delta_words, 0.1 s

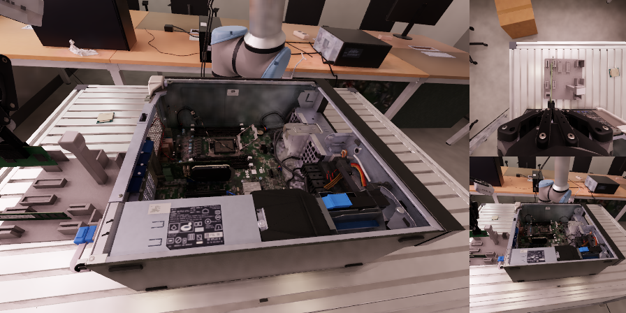R -249 170 156, 0 100 0, -11 0 99, 2. Camera 389, 5 73 68, 100 -7 0

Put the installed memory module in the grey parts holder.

R left 50 down 88 near 25 tipaway 0 close 2
